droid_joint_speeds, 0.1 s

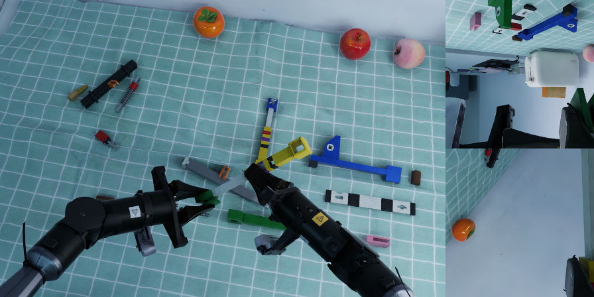R joints 37 79 -42 -32 -24 -93, 302 -6 257, 64 74 -19, -25 44 87, 18. L joints -16 68 -36 100 -38 100, 255 78 208, 42 -78 -47, 88 47 1, 23. Camera -5 3 1022, 41 6 -91, 15 -99 0

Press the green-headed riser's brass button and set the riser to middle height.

[0.09, 0.03, 0.03, 0.31, -0.02, -0.27, 1.00, 0.03, -0.01, -0.03, 0.00, -0.02, 0.01, 1.00]
